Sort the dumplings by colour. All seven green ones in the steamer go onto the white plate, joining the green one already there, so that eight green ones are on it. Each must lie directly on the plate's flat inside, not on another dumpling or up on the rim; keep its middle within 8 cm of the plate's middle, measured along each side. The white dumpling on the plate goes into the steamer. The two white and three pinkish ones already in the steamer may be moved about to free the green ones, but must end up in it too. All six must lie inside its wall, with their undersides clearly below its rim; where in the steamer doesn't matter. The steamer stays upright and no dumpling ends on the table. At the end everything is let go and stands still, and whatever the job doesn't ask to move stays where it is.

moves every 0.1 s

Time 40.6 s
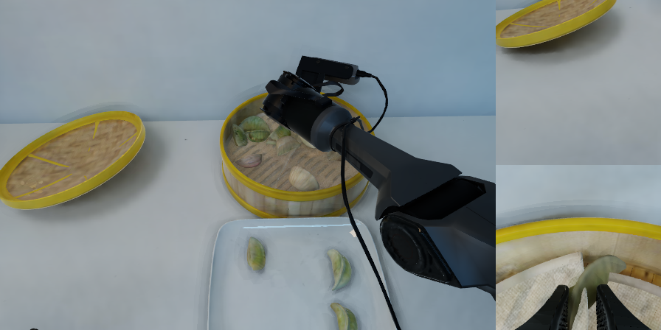C545 R520627404528570566592501461016 L426603295503537593599509494099

hold
hold
R498489495
R496478489
R492461475498496501490
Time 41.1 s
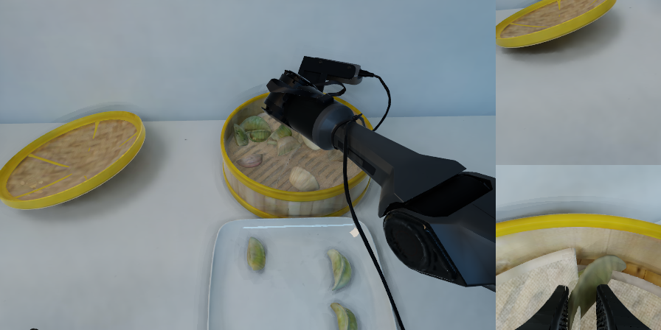C545 R521627402529571565592499460016 L426603295503537593599509494099

R486444465497492502490
R477432455496483504490
R466426450495474506490
R460434441493468507490
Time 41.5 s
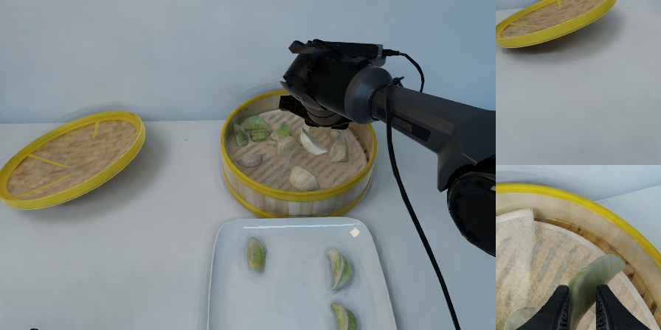C545 R526613385525579556595491470016 L426603295503537593599509494099

R456443437492464508490
R455457432492463509490
R455466429492463509490
R457479428492463509490
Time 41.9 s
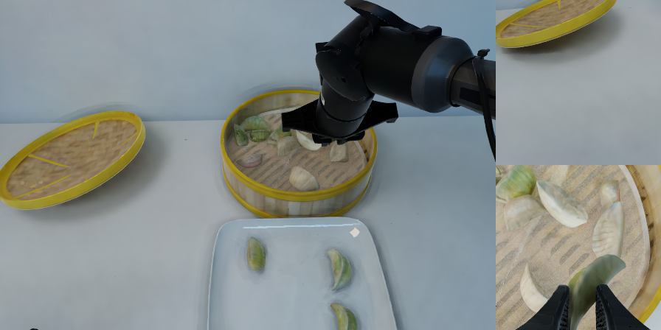C545 R520605362504589545600493505016 L426603295503537593599509494099

R458489429492464509490
R460505435492465509490
R461518441492466509490
R465531456496472509490
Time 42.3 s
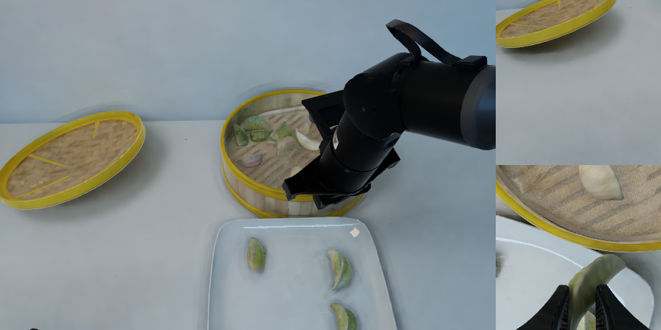C545 R516614338489596525592501538016 L426603295503537593599509494099

R467539468499478509490
R470533484504486509490
R472526496506492507490
R474514504507495507490
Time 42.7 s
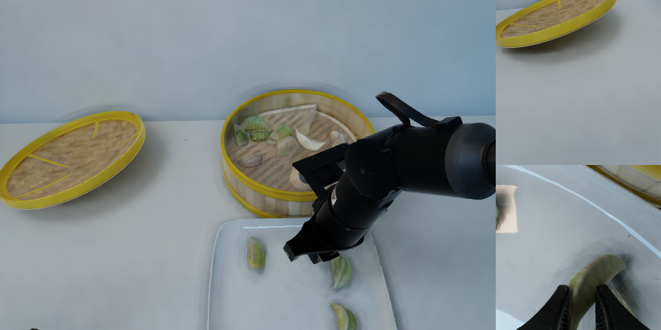C545 R514629330483597518587506549016 L426603295503537593599509494099

R476505507508497506490
R476496508508497506518
R477494507507497506518
R477494507507498506512
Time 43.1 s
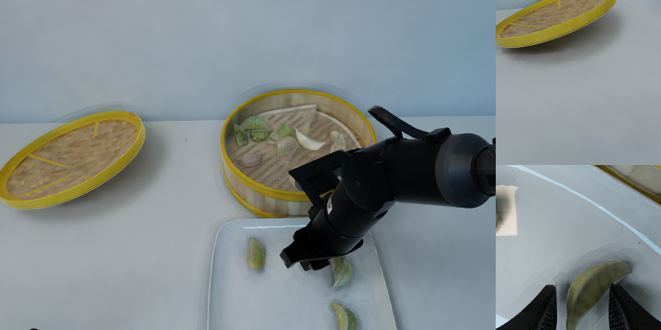C545 R513631330482597519586506550031 L426603295503537593599509494099

R479492506506497506500
R479491506506498505500
R479490506506497505500
R483490506505498505500
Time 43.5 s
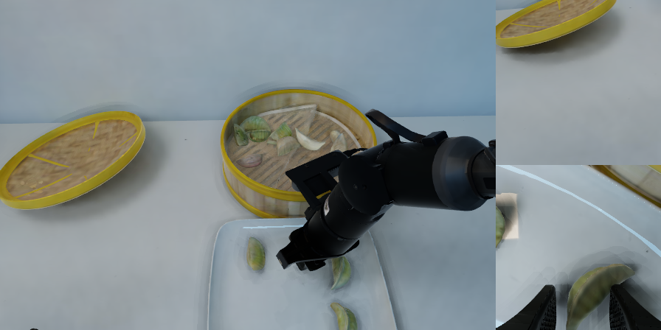C545 R511631330480596521586506551032 L426603295503537593599509494099

R487491505504499504500
R492493504502499502500
R496495503
R499497502
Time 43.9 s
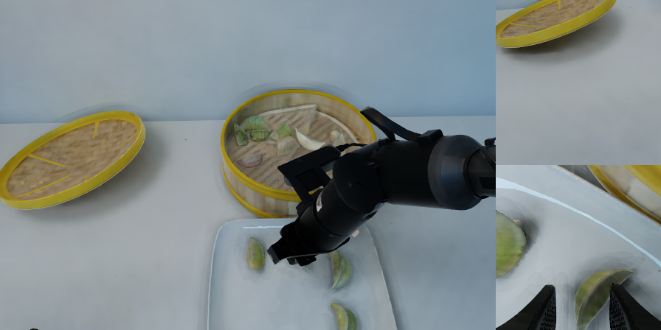C545 R508629332477595523585508552032 L426603295503537593599509494099

R501499499
R501500498
hold
hold
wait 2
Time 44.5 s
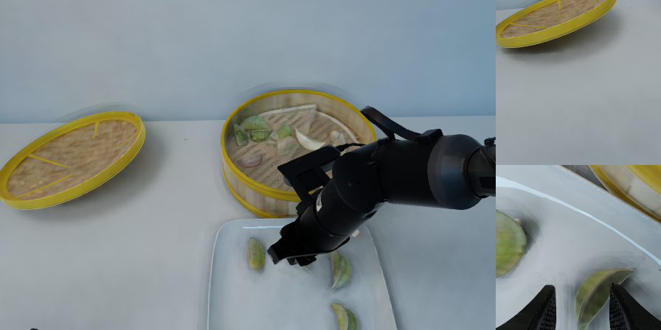C545 R508629331478595523585508552032 L426603295503537593599509494099

hold
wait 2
R500486502
R499472504
R497454519505493502500
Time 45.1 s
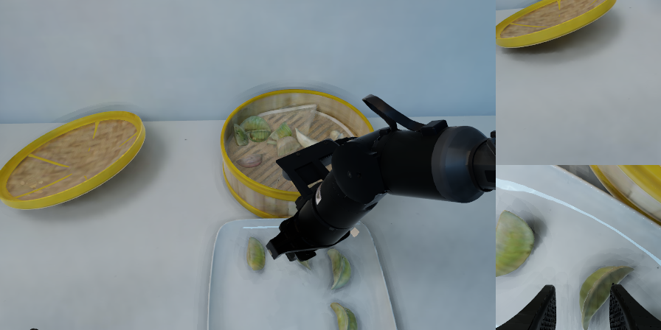C545 R508627331478595522585508553032 L426603295503537593599509494099

R497444534510486504500
R496452550516477505500
R496464558518472505500
R494481563519469505500
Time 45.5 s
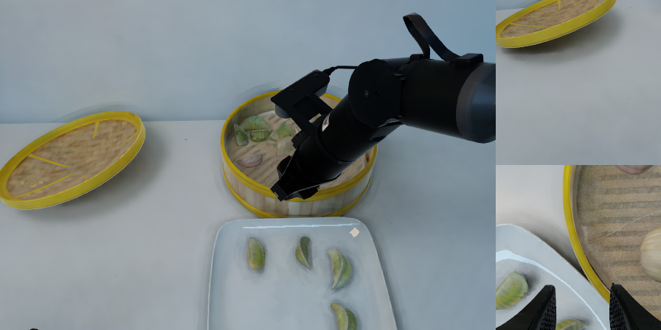C545 R505609348465588531568501573032 L426603295503537593599509494099

R493495565519467504500
R492506566519467504500
R491510567519466505500
R490515564518470505500
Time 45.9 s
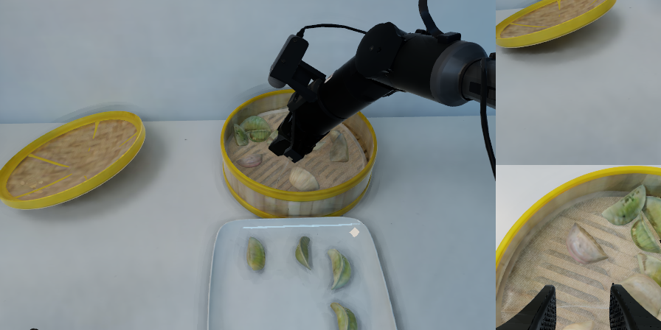C545 R502610370448579532537487592032 L426603295503537593599509494099

R490519561516473505500
R491521546510483504500
R492521532505490503500
R496514515501496502500
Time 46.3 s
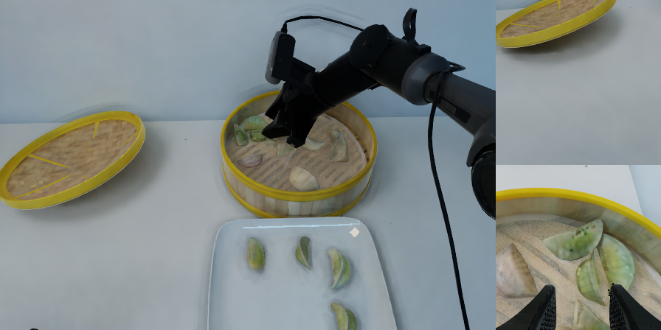C545 R499616385439573531520477595032 L426603295503537593599509494099

R498507506
R501502502
R501500502
R502501502
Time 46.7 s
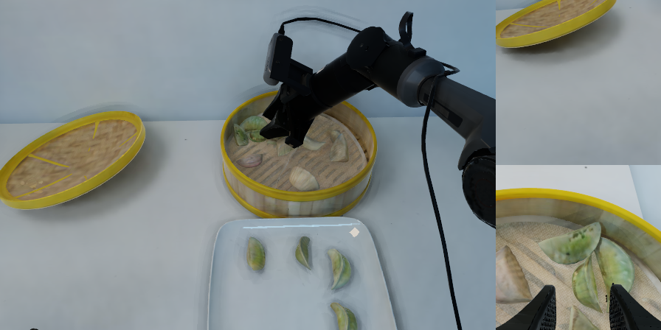C545 R498618386438573530518477595032 L426603295503537593599509494099

R502502501
R502502501
hold
hold
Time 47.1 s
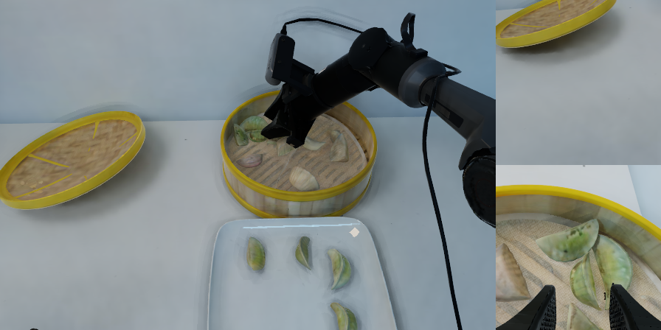C545 R499618386438572530519477596032 L426603295503537593599509494099

hold
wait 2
R498503501500500499500
R496507502500501498500
R494510503
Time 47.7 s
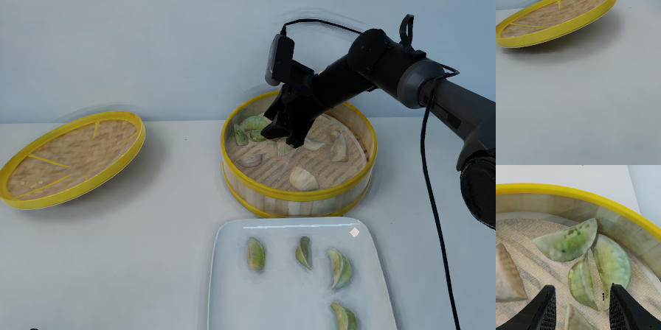C545 R498619387438572530519477595032 L426603295503537593599509494099

R493512503500501497500
R492512504
R491511504
R491510504
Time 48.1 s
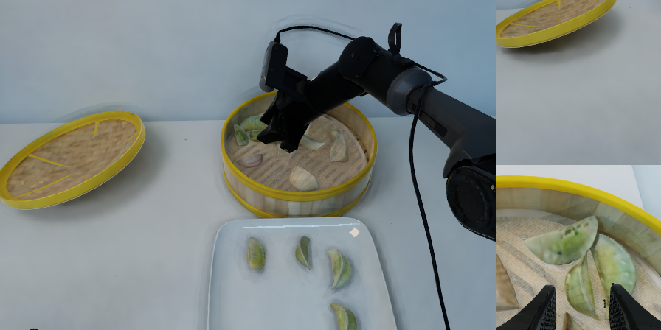C545 R497623388439573530519477595032 L426603295503537593599509494099

R491510503
R492510503
R492510502
R493508501
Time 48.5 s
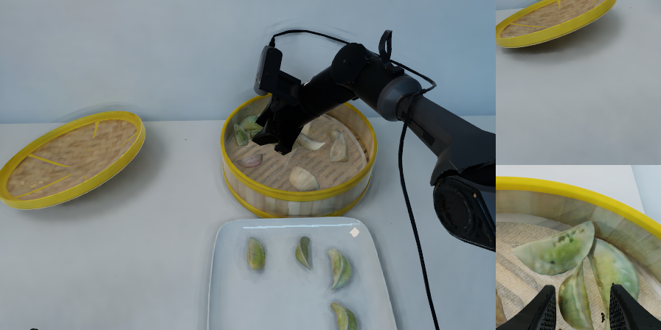C545 R495625390439573531520476595032 L426603295503537593599509494099

R494508499
R495507498499500498493
R496507497499500498493
R497507497499500498486
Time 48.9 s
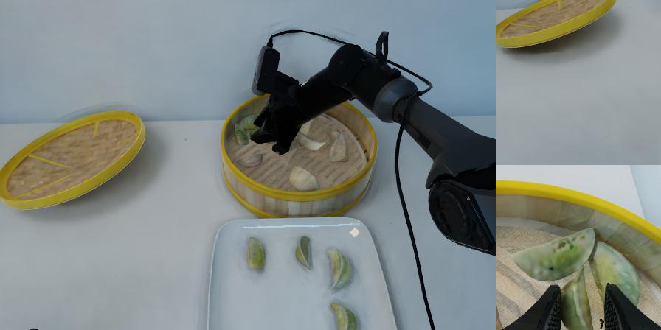C545 R494625390439573531520476595024 L426603295503537593599509494099

R498506497499500499486
R498506498499500499487
R499505498499500499490
R499504498499500499492
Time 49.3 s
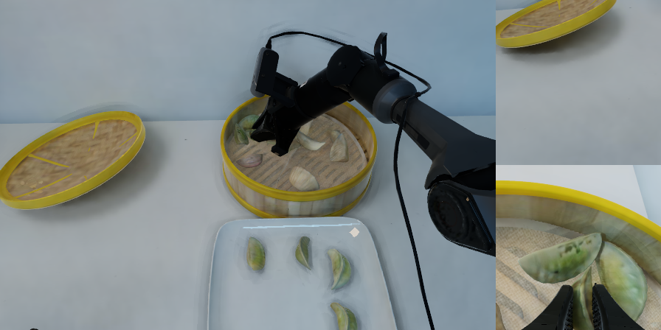C545 R494626390439573531520476595012 L426603295503537593599509494099

R499504499500500499495
R499504499500500499495
R499503499
R499503499
R499503499
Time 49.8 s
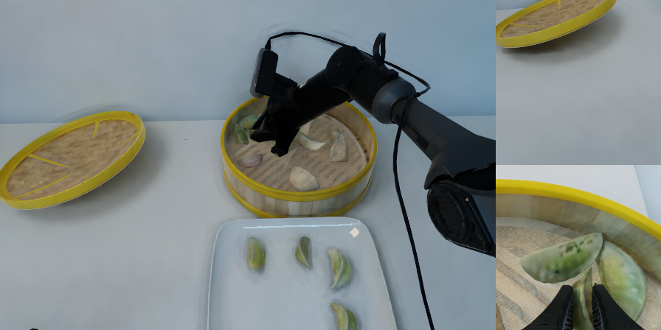C545 R494626390440574531520476595012 L426603295503537593599509494099

R499502499
R499502499
R499502499
R500502499
R500502499
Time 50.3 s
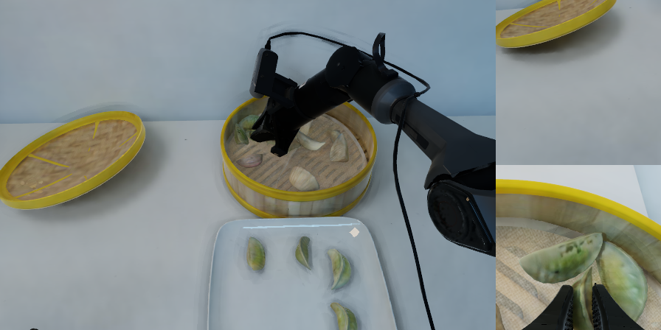C545 R494626390440574531520476595012 L426603295503537593599509494099

R499502499
R499502499
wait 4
R502486500
R504471500500500500490
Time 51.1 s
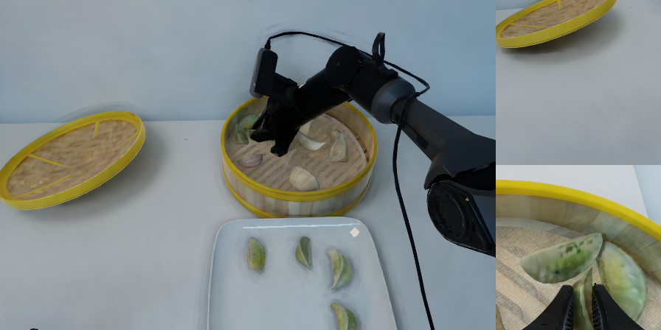C545 R493626390440574531520476595011 L426603295503537593599509494099

R508448489499503499490
R512426480499505499490
R514418464499510497490
R514419451499514496490
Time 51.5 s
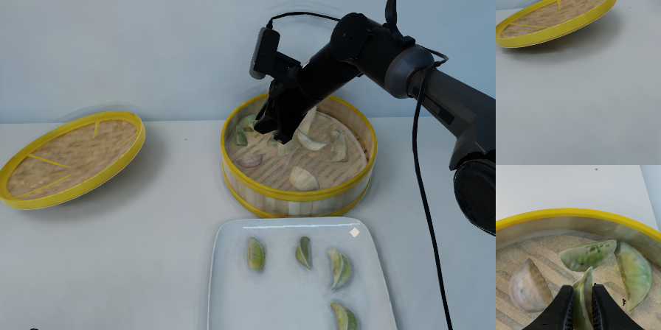C545 R496611380446579528523482596011 L426603295503537593599509494099

R512440437498517495490
R510457430498518495490
R509477427499519495490
R509489426499519495490
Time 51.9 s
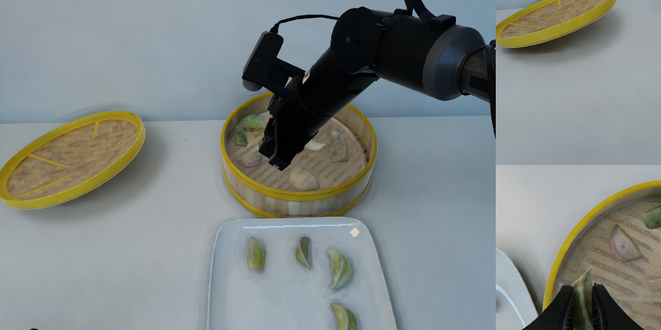C545 R498603353459586530537486592011 L426603295503537593599509494099

R507506431499519495490
R506518436499519496490
R504533450500516498490
R502544461500513500490
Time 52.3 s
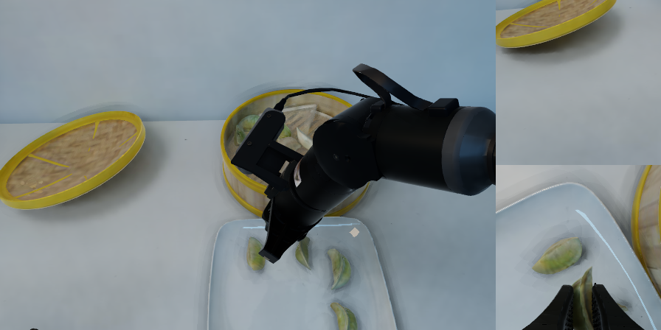C545 R500613330473591530550487586011 L426603295503537593599509494099

R499541479502508502490
R498534493503505504490
R497521505504503504490
R497512509504502504490
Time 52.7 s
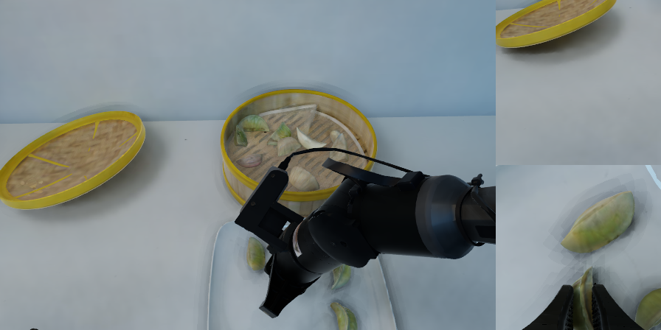C545 R501629322476592530554487583011 L426603295503537593599509494099

R497501510504502504514
R497496510504502504513
R497496510503502503510
R498492510503502503500
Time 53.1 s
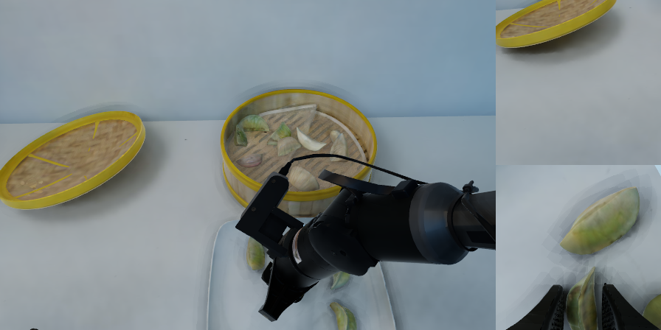C545 R500632322476592531555487582023 L426603295503537593599509494099

R498490510503501503500
R498489510503501503500
R497490508503501503500
R498491507502501502500
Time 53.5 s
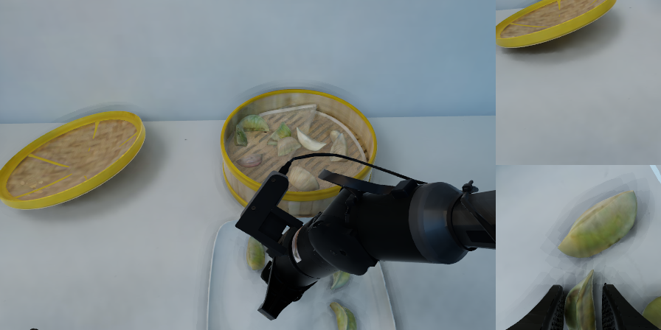C545 R500631323475591532555487582023 L426603295503537593599509494099

R498492506
R499494504
R500497502
hold
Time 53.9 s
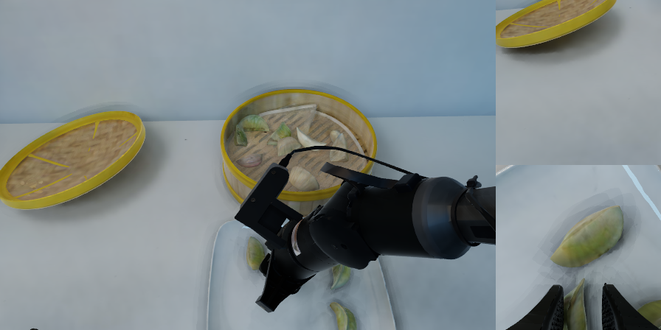C545 R499629325474590534556486582023 L426603295503537593599509494099

hold
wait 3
R501488500
R501475501
R502459516501509502515
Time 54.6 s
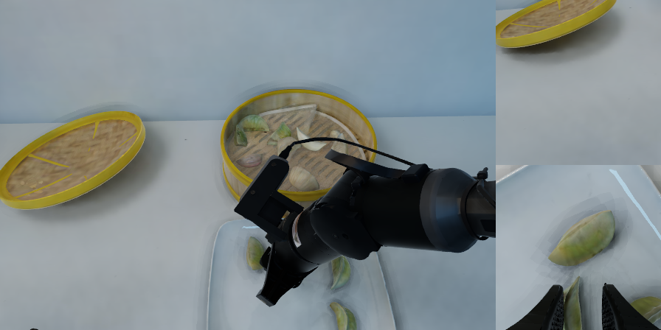C545 R500625326474590534556486582026 L426603295503537593599509494099

R504449530502517505515
R506456545502529509508
R509466554502536510500
R510481559502540511500
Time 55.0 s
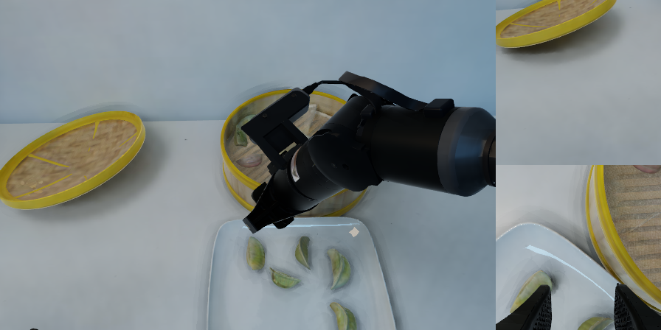C545 R500610338476587543576489565037 L426603295503537593599509494099

R510494562501542511500
R510504563501543511500
R510509563502543511500
R510513563502543510500
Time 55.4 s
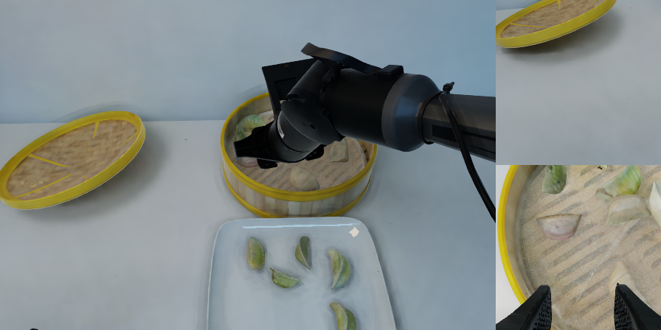C545 R502608363490583555599501517037 L426603295503537593599509494099

R511515563503543510500
R511520561503538509500
R512523558503533507500
R510525545502521504500
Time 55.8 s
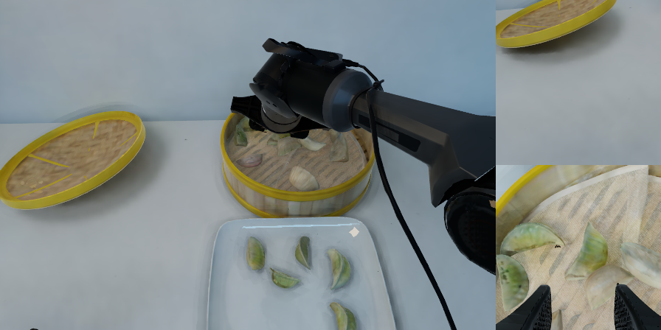C545 R504613383505580560596512476037 L426603295503537593599509494099

R509525533500512501500
R506518517500505499500
R503511507
R501507501
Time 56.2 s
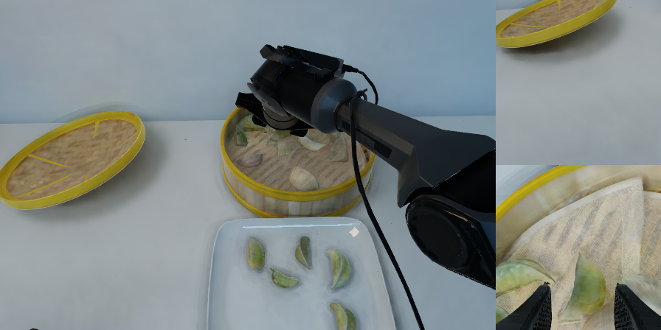C545 R506617390509580560594512470037 L426603295503537593599509494099

R500505500
R500505499
R501506499
R501505499
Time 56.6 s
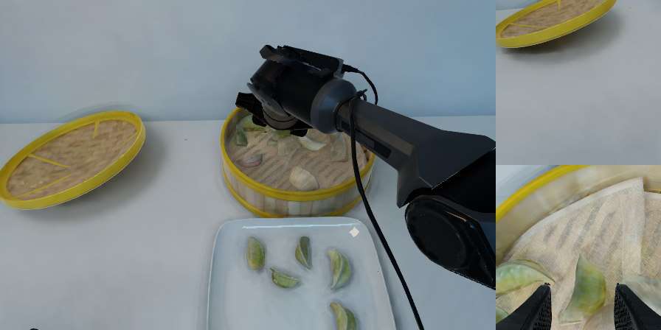C545 R505617390509580560595512470037 L426603295503537593599509494099

R500504499
R500503499
R500502499
hold
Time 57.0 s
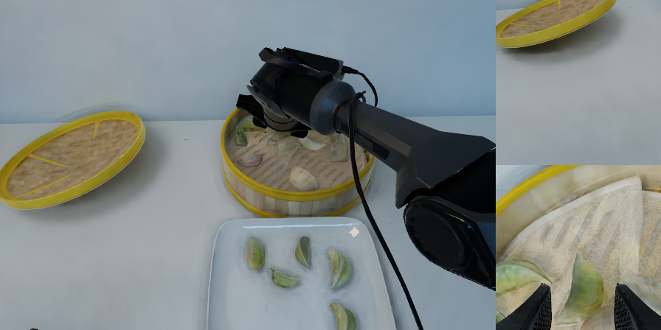C545 R506618390510580560595512469037 L426603295503537593599509494099

hold
R501505502499499500500
R501508503498499499500
R500511506
R500511508
R501510509
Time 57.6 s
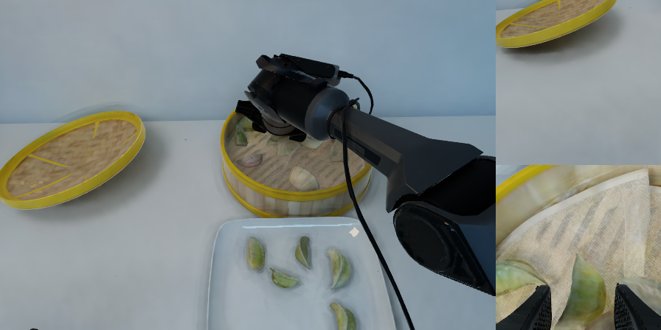C545 R506622391510580559595510470037 L426603295503537593599509494099

R501510509
R502511509
R502511509
R502509508
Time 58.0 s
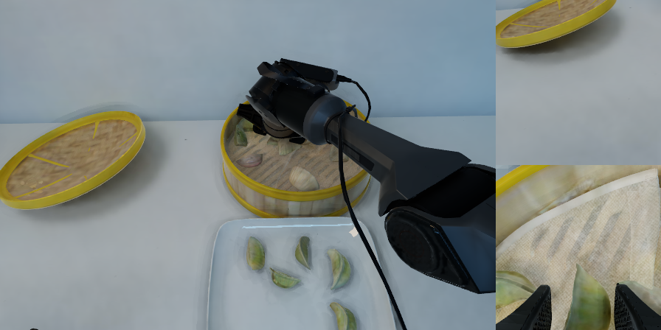C545 R506625394510580559595510470037 L426603295503537593599509494099

R502507506
R501505503499499500493
R501504501499499500493
R500503500499500501486
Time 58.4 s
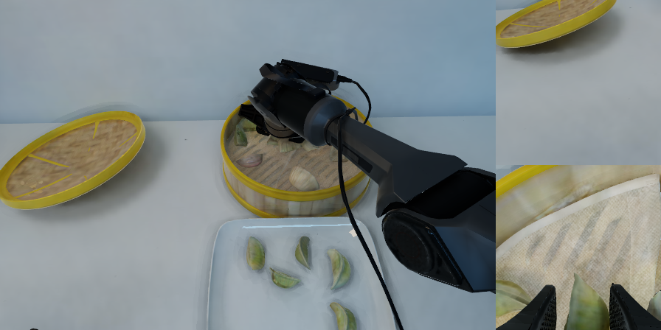C545 R507627395511580559595509470029 L426603295503537593599509494099

R499502500499500501486
R499502500499500501486
R499501500499500501486
R499501500499499501493
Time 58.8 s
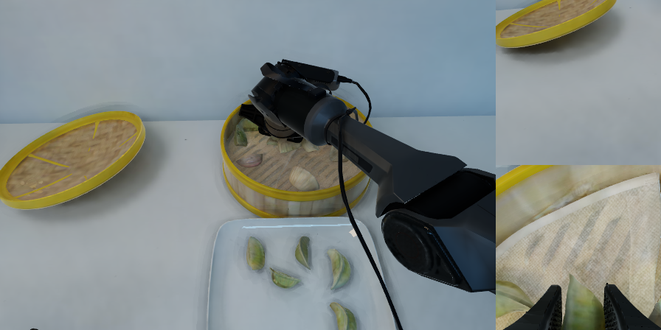C545 R507627395510580559595509470025 L426603295503537593599509494099

R499501500500499501493
R499501500500500500493
hold
hold
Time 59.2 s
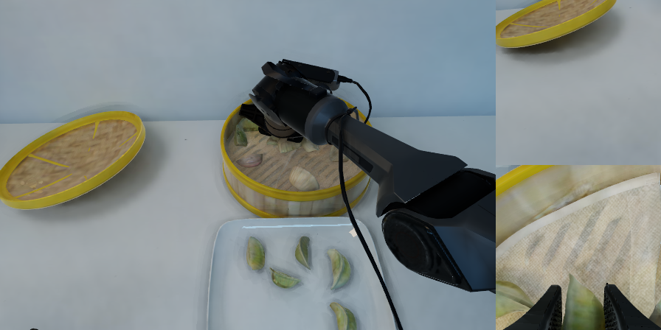C545 R507627395510580559595510470025 L426603295503537593599509494099

hold
R498487498
R496474496
R494454483500498500490
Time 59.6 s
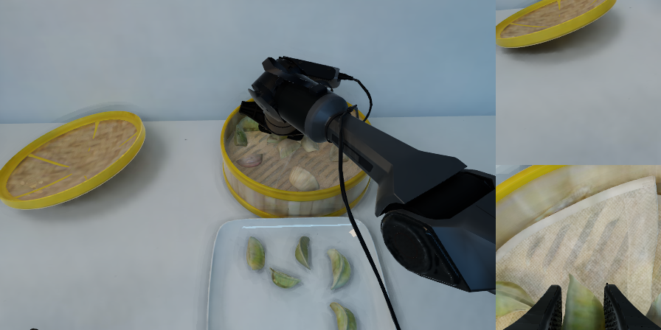C545 R507626395511581558595509469025 L426603295503537593599509494099

R491437470501496499490
R490437452501493498490
R491442439501491498490
R496459429501490497490
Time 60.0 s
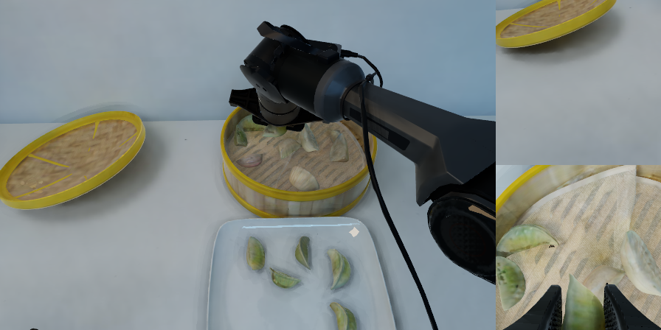C545 R504608378508583556597506477025 L426603295503537593599509494099

R499471426502489497490
R501484423502488497490
R502491421502487497490
R502501421502487497490
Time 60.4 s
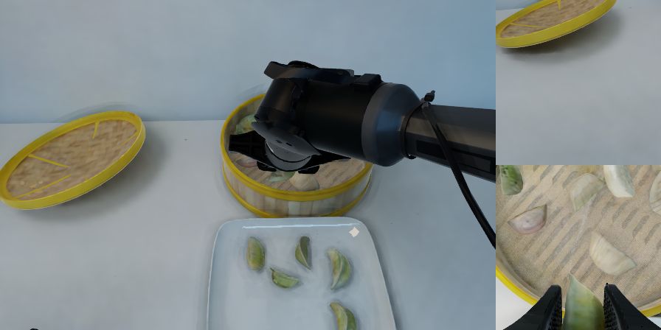C545 R505605351505583555599501490025 L426603295503537593599509494099

R503508422502486498490
R503518425501486498490
R503526427501486499490
R503537436500489499490
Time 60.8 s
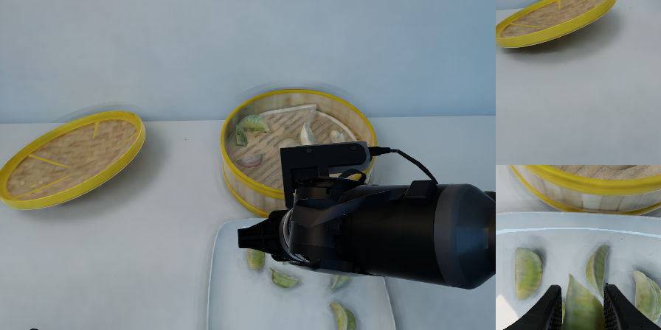C545 R506613324500584554600497505025 L426603295503537593599509494099

R502546444499491500490
R501543463499494501490
R499538478499496501490
R498528491
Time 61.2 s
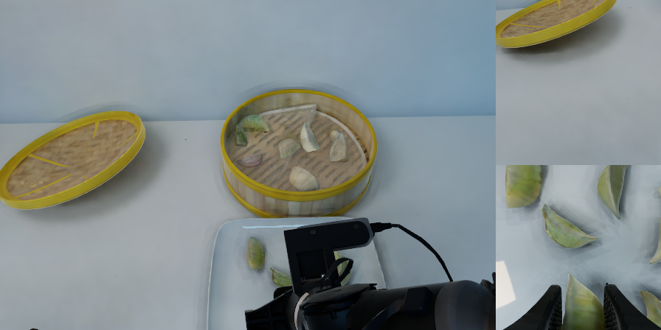C545 R507627311496585552599498511025 L426603295503537593599509494099

R499520497
R500510500500499500514
R500504500500499500510
R500501500500499499506
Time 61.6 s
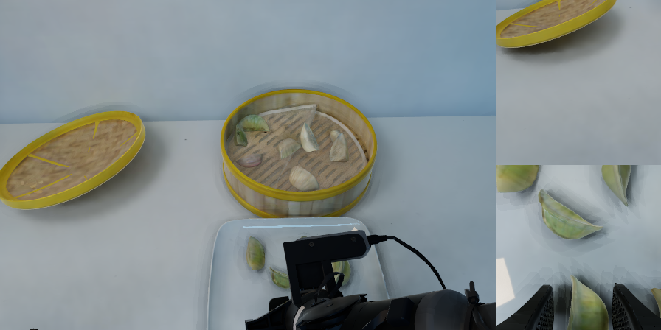C545 R506631311495586551599499512035 L426603295503537593599509494099

hold
hold
hold
hold
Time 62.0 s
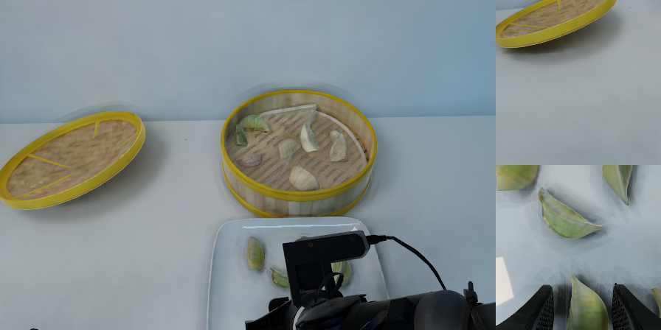C545 R506631311495586551599498512035 L426603295503537593599509494099

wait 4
R499489508502500500500
R496478515503500501500
R491465536504500503500
R488455555505500505500
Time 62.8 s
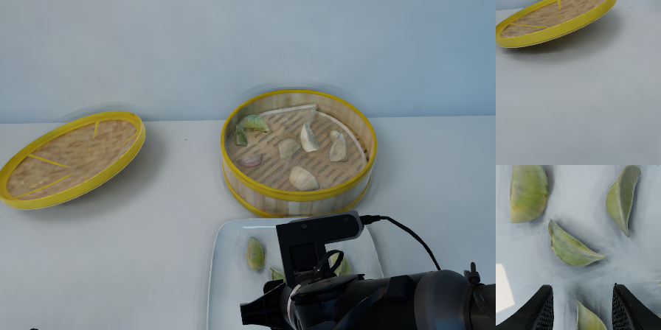C545 R504626317495584553599498513035 L426603295503537593599509494099

R487454571506499506500
R487457578506497507500
R486466582505496508500
R484473583505495508500
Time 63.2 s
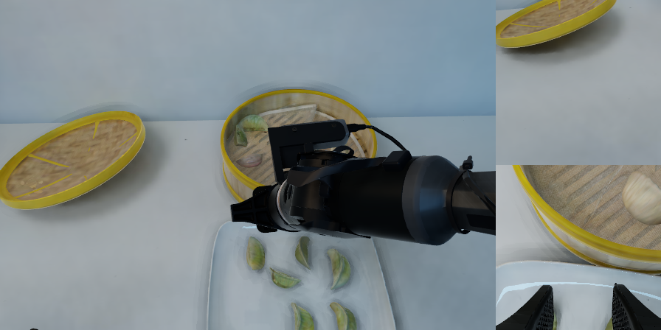C545 R501613343489581558599503514035 L426603295503537593599509494099

R480481584505494510500
R479485586506494510500
R479498582506495509500
R480507578506495508500
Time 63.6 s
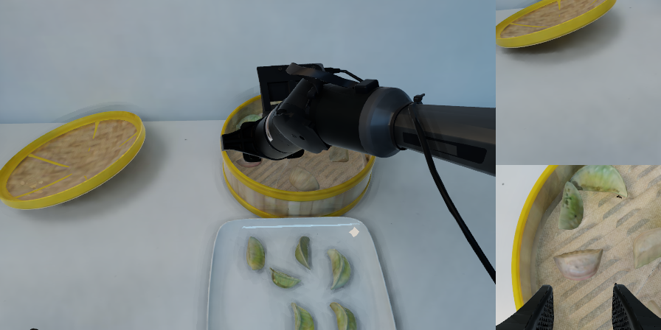C545 R495611368481578560598510519035 L426603295503537593599509494099

R483515557505496506500
R487518539504498505500
R491509520503499504500
R493499511503499503500
